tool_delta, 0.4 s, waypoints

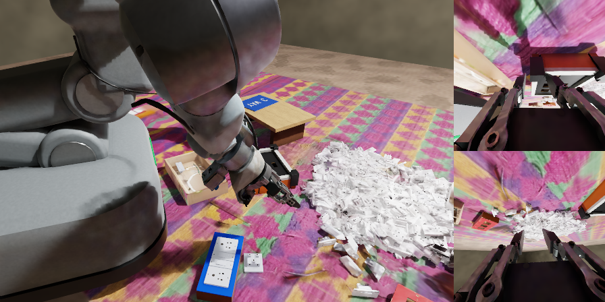R 168 492 584, 68 71 18, -25 0 97, 40. L 49 598 1010, 14 83 -54, 97 0 25, 40. Camera 663, 0 51 86, 100 0 0

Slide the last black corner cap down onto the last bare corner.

R500500500500500500501 L516497455500508503501
